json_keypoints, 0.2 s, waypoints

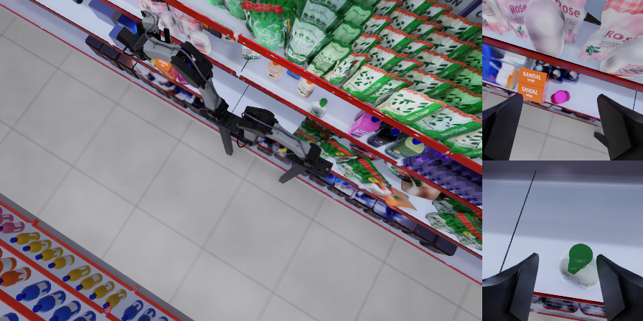R 146 89 170, 98 8 -20, 7 -100 -6, 67. L 157 605 476, 86 20 -48, 23 -97 2, 86. Camera -335 -48 1588, 15 8 -99, 46 -89 0
{"right": {"points": [28.5, 79.5, 193.9, 142.7, 132.3, 172.5, 148.7, 45.8, 167.0]}, "left": {"points": [54.7, 581.5, 533.2, 169.8, 553.4, 476.8, 145.0, 656.8, 474.9]}}

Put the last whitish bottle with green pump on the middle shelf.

{"right": {"points": [32.0, 63.8, 184.9, 147.9, 112.9, 164.2, 152.5, 26.6, 165.8]}, "left": {"points": [55.6, 581.2, 534.4, 170.8, 553.2, 477.7, 145.4, 657.1, 475.8]}}
